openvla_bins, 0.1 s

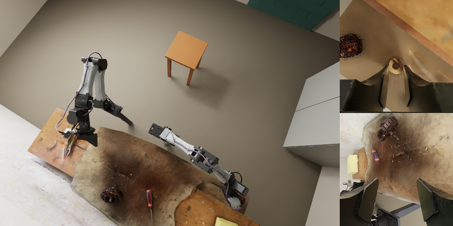R -442 173 985, 1 98 20, -58 -16 80, 69. L 395 571 1158, 11 90 42, -99 14 -3, 26. Camera 1278, 0 -23 -97

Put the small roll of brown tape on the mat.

128 128 128 128 128 128 203 122 118 118 128 128 128 0
